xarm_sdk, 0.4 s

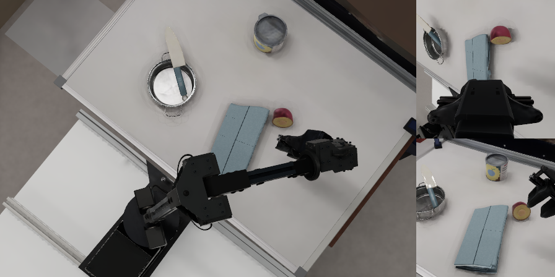R 257 -122 115, -14 54 -83, 20 -80 -56, 24. Camera 17 -121 1387, 13 10 -99, 61 -79 0
arm.set_servo_cartesian([256.7, -121.6, 114.7, -146.0, 0.0, 14.0])
arm.set_gripper_position(366)

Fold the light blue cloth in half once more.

finish()
